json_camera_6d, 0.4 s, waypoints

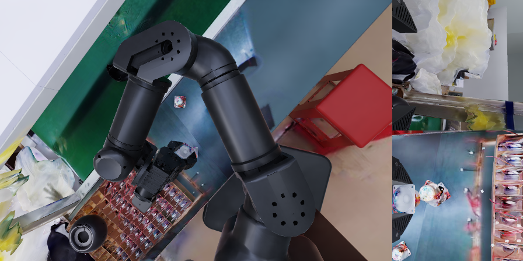R -35 68 743, 28 -16 95, -78 -61 13, 44. L -429 555 709, -80 -46 38, 47 -88 -8, 108. Camera 853, -17 2 -99
{"right": {"position": [-0.035, 0.068, 0.743], "rotation": [-0.553, 0.778, 0.298, -0.783, -0.608, 0.133], "gripper": 0.044}, "left": {"position": [-0.429, 0.555, 0.709], "rotation": [-0.376, -0.111, -0.920, 0.467, -0.881, -0.084], "gripper": 0.108}}

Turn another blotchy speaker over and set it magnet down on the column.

{"right": {"position": [-0.036, 0.078, 0.743], "rotation": [-0.502, 0.778, 0.377, -0.804, -0.581, 0.127], "gripper": 0.000}, "left": {"position": [-0.429, 0.555, 0.709], "rotation": [-0.376, -0.111, -0.920, 0.467, -0.881, -0.084], "gripper": 0.108}}
